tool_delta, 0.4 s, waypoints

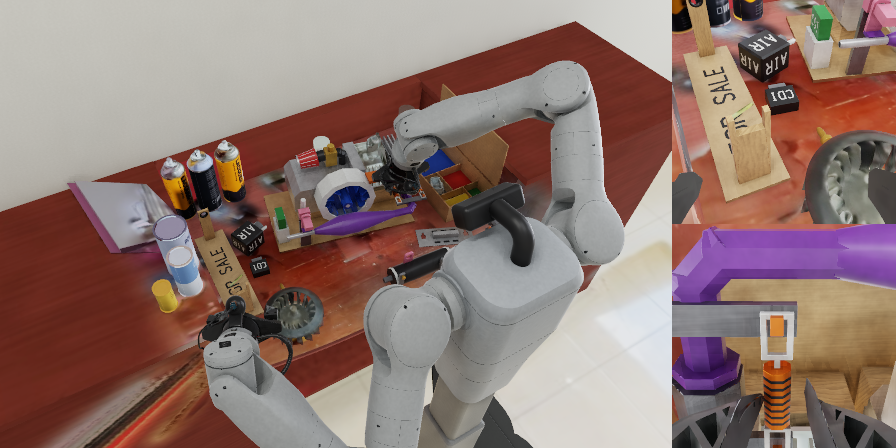R 153 1060 1020, -9 96 27, -96 0 -29, 26. L -188 983 606, -6 57 82, 99 -3 10, 82. Camera 1178, 0 76 65, 100 0 0

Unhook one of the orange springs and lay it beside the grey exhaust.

R499499501501500500474
